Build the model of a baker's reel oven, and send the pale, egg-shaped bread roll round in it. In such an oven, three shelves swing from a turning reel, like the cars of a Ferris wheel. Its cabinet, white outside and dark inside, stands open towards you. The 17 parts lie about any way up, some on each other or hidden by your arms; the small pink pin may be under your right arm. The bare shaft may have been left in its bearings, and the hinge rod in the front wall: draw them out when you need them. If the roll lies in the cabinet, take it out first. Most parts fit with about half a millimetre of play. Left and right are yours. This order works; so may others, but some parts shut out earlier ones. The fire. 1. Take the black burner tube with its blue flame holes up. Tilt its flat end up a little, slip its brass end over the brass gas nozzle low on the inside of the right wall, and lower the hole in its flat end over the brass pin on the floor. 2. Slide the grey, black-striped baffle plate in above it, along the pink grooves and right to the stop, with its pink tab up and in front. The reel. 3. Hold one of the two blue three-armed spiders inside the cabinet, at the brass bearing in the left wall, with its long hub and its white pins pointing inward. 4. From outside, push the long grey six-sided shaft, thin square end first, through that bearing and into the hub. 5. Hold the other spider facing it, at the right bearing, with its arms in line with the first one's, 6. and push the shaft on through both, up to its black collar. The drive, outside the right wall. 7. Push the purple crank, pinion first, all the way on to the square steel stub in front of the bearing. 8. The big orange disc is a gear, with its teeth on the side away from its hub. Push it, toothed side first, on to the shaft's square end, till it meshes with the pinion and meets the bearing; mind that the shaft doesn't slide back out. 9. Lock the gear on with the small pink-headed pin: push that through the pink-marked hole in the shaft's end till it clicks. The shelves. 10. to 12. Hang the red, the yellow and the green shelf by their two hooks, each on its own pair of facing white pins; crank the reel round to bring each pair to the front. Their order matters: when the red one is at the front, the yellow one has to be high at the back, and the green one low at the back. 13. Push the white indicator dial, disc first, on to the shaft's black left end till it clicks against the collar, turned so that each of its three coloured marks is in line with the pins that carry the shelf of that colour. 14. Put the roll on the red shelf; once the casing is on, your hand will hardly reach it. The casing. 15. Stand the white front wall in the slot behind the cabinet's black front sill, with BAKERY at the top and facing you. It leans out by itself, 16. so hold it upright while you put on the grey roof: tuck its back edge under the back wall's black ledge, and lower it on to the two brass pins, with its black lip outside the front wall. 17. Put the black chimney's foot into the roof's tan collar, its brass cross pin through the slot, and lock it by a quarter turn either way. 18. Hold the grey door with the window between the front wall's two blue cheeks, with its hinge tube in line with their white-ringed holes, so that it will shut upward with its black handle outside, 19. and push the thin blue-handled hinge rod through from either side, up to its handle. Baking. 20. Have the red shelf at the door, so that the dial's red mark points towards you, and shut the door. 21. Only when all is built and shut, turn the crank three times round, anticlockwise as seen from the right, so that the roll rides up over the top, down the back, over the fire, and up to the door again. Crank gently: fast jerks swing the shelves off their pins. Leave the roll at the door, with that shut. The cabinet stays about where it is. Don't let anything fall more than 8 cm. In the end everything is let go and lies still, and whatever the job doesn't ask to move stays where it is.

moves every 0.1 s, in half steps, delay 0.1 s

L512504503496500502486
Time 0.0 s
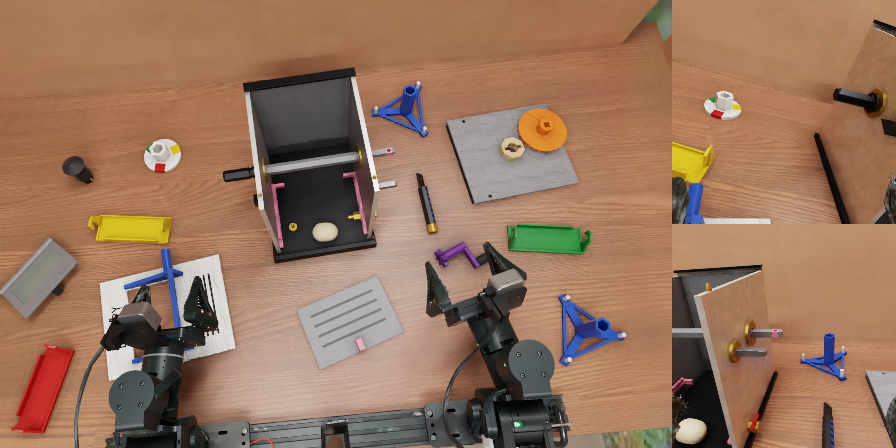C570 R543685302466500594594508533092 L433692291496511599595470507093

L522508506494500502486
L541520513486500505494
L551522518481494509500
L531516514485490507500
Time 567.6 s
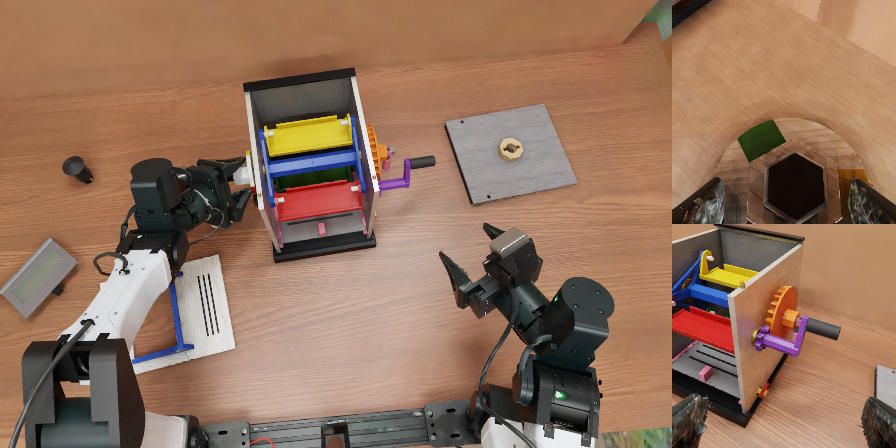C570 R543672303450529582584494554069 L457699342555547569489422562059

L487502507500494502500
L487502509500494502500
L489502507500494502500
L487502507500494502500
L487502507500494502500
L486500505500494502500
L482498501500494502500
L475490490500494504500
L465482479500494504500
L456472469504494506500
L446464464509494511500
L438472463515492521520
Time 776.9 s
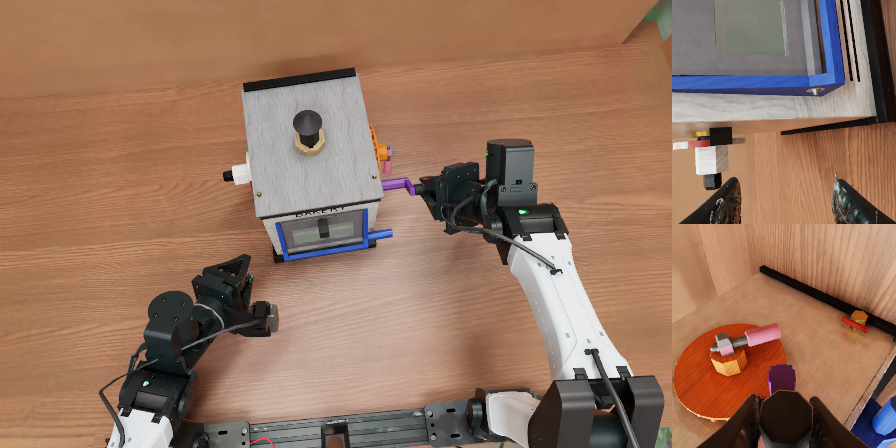C570 R533695333448569550512564424018 L461701299540544580500588452044

R501510486 L531554456481520491500
R501508490 L531554458481520491500
R501508490 L531556458478520492500
R501506492 L531556456478520492500
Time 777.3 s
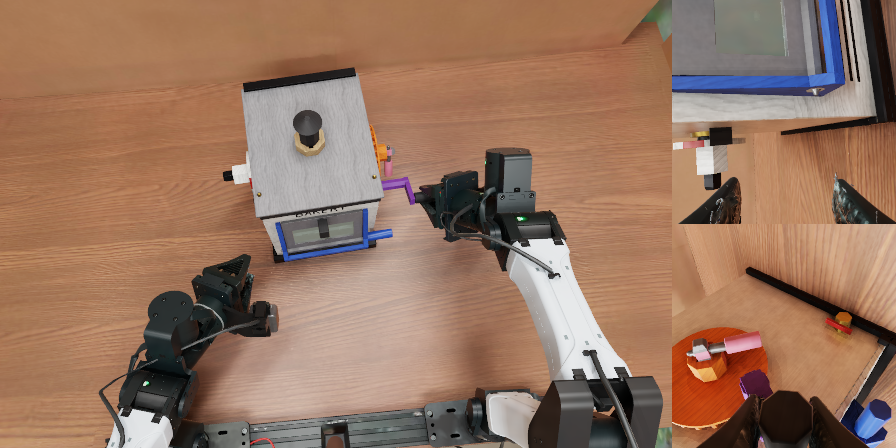C570 R533698331448570549512562423018 L461701299540544580500588452044

R501504492506498500500 L531554458481520491500
R501502492506498500500 L531554458481520491500
R501502492 L531556458481520491500
R501502490 L533554456481520491500
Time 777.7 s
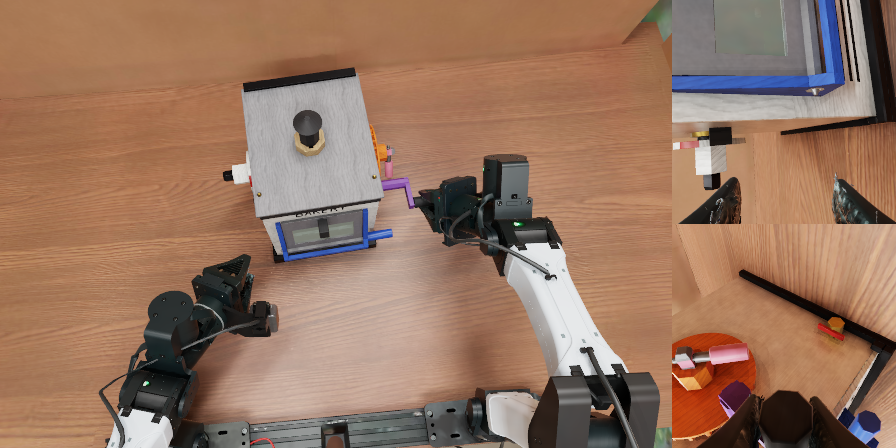C570 R533701330448570549512563423018 L461701299540544580500588452044

R501504492 L533554456481520491500
R500506494 L531556456478520492500
R498508496 L529558458478520492500
R498512496 L529556458478520492500
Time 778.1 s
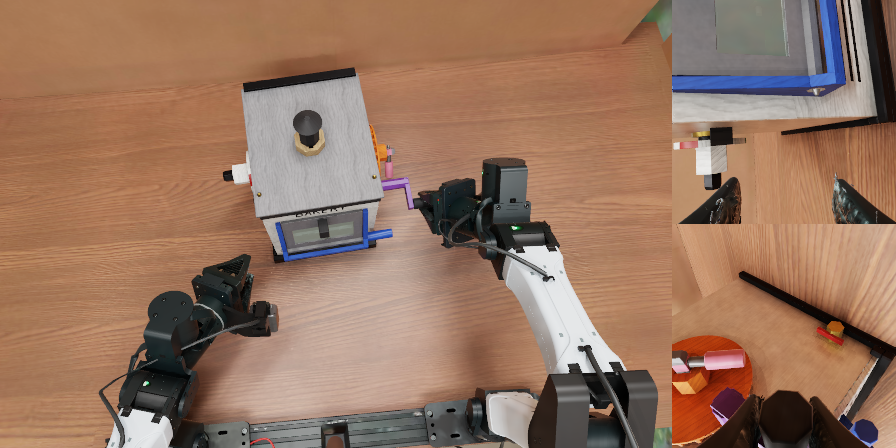C570 R533703330448569550512564424018 L461701299540544580500588452044

R498516498 L531556458479520490500
R498518498 L533554456481520491500
R498520498 L533554456481520491500
R498520500 L531554456481520491500
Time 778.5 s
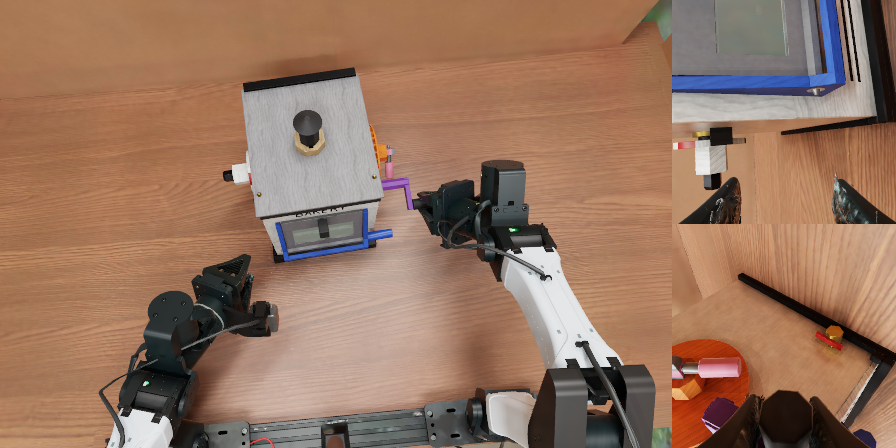C570 R533705331448568551512565425018 L461701299540544580500588452044

R498522498 L529556458478520492500
R498520502 L531558458478520492500
R498520504 L533556456478520492500
R498520506 L531554456481520491500
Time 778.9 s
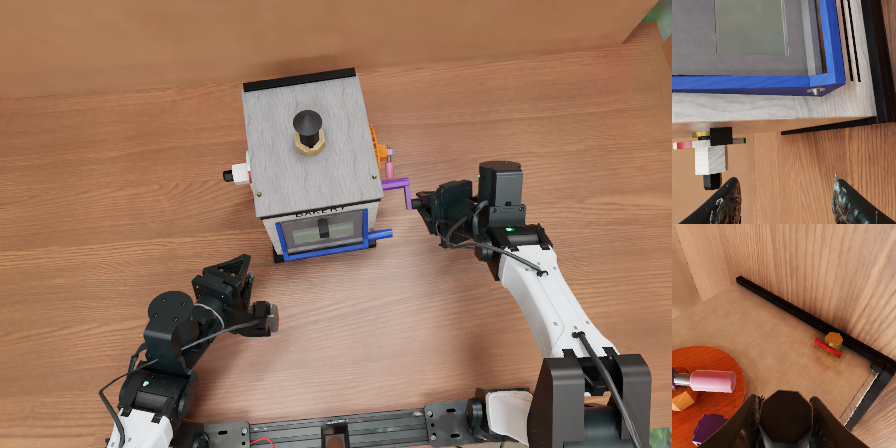C570 R533707332448568551512565425018 L461701299540544580500588452044

R498518506 L529554458481520491500
R498516506 L531558458478520492500
R497516508 L533556456478520492500
R497516510 L531554456481520491500
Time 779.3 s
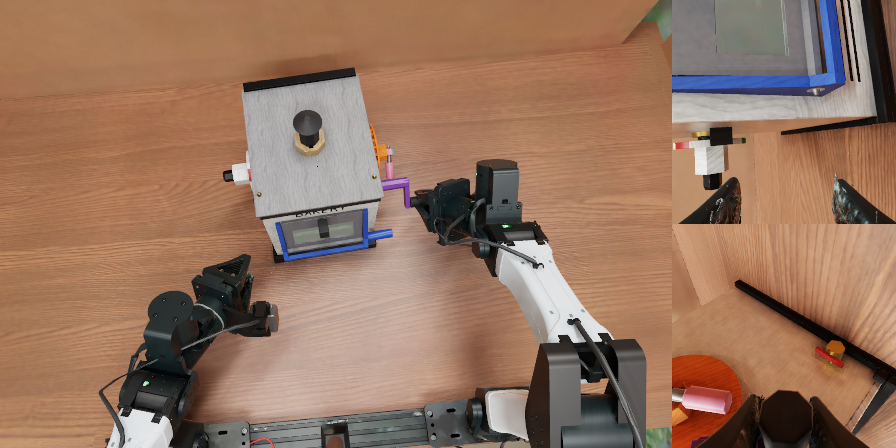C570 R533709334447568552512566426018 L461701299540544580500588452044

R497518510 L529554458481520491500
R497518510 L531556458478520492500
R497514510 L533558456478520492500
R495512512 L531554456481520491500
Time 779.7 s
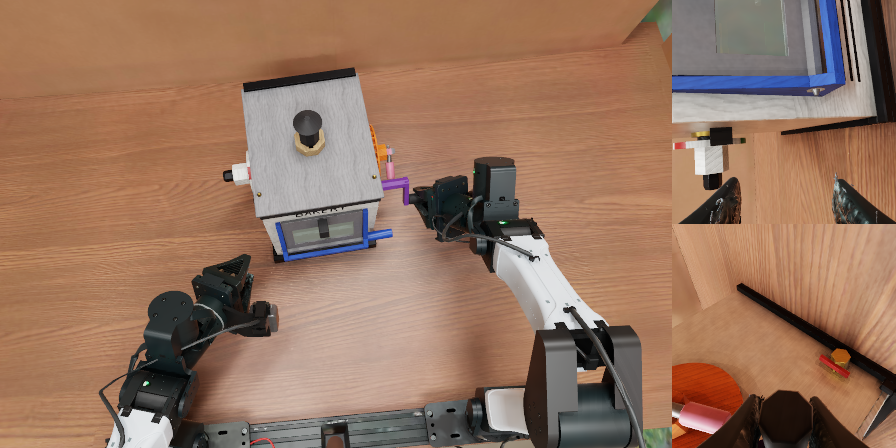C570 R532711336447567552512566426018 L461701299540544580500588452044

R495512514 L529554458481520491500
R495510516 L531556458478520492500
R495508516 L533558456478520492500
R495508516 L531554456481520491500
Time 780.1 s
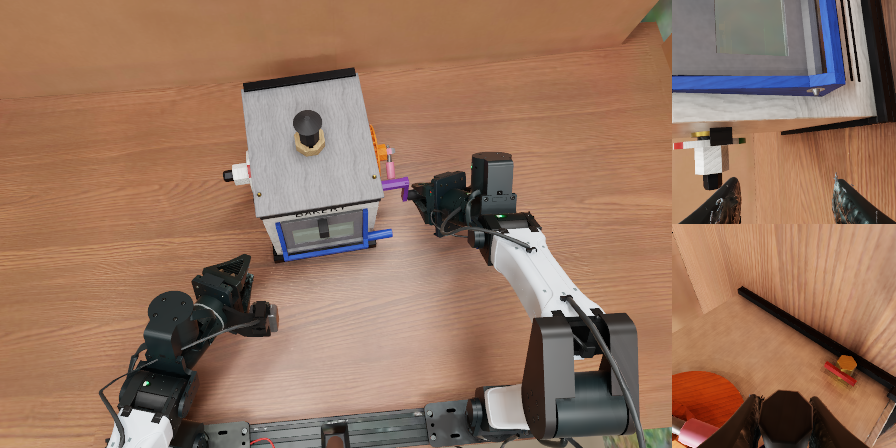C570 R532712338447568551512566426018 L461701299540544580500588452044

R495508518 L529554458481520491500
R495508518 L531556458478520492500
R495508518 L533558456478520492500
R495506518 L531554456481520491500
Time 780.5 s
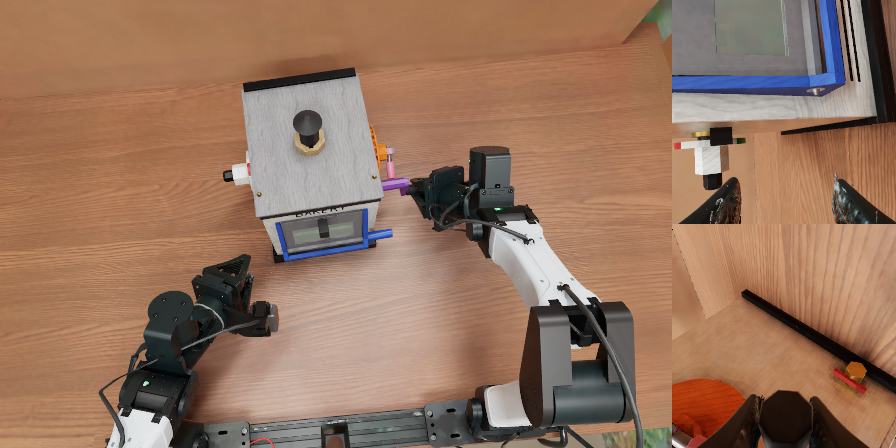C570 R531712341447568551512566425018 L461701299540544580500588452044

R495502518 L529554458481520491500
R495500518 L531558458478520492500
R495500518 L533558456478520492500
R495498518 L531554456481520491500
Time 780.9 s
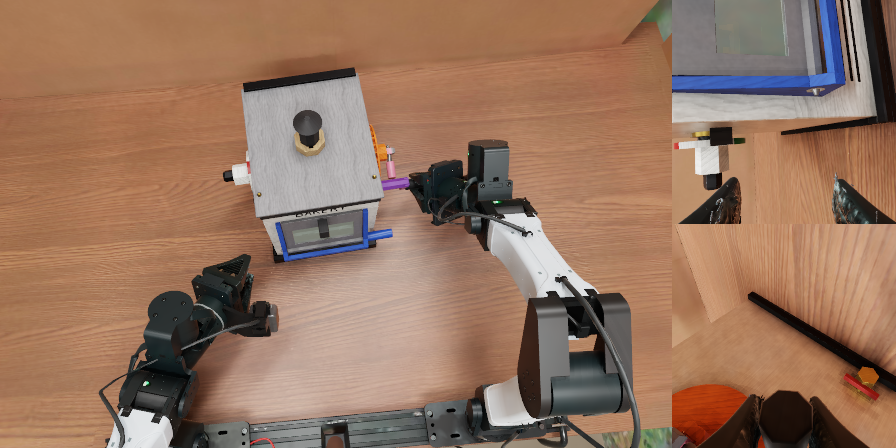C570 R531711343447567551512566426018 L461701299540544580500588452044

R495496518 L529554458481520491500
R495496520 L531556458478520492500
R494494522 L533556456478520492500
R494494522 L531554456481520491500
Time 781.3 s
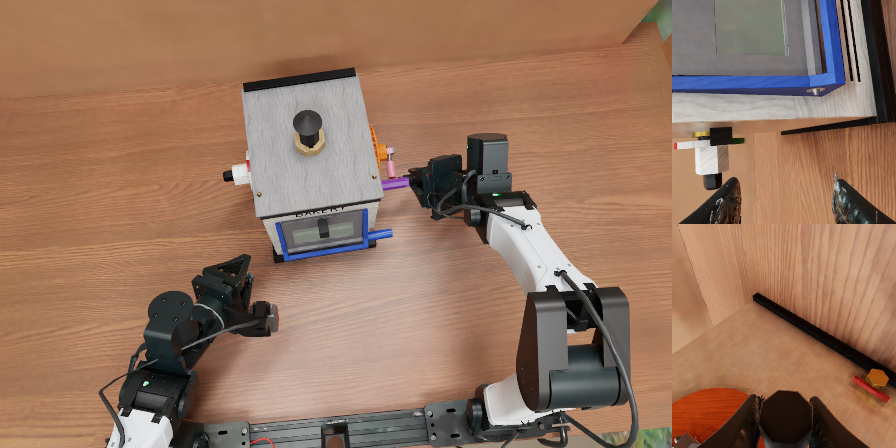C570 R531710345447568551512565425018 L461701299540544580500588452044

R495492520 L529554458481520491500
R495490520 L531558458478520492500
R495486520 L533556456478520492500
R494482522 L531554456481520491500
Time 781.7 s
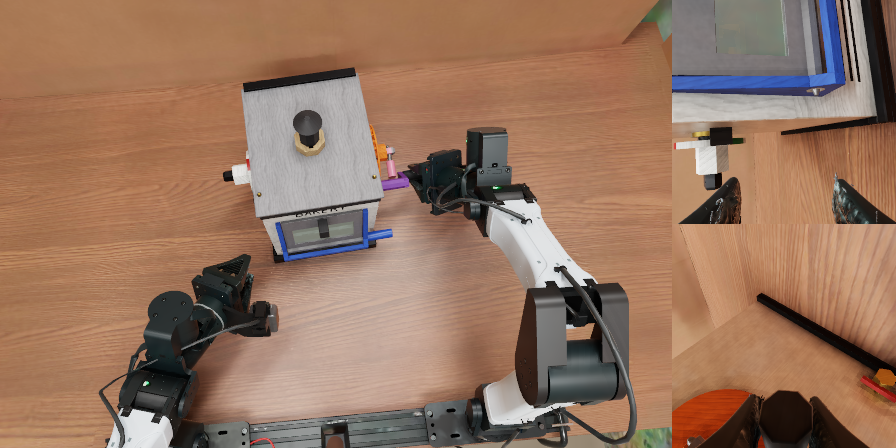C570 R530709347447568550512564424018 L461701299540544580500588452044

R494480522 L529554458481520491500
R494476524 L531558458478520492500
R494472526 L533556456478520492500
R494470526 L531554456481520491500
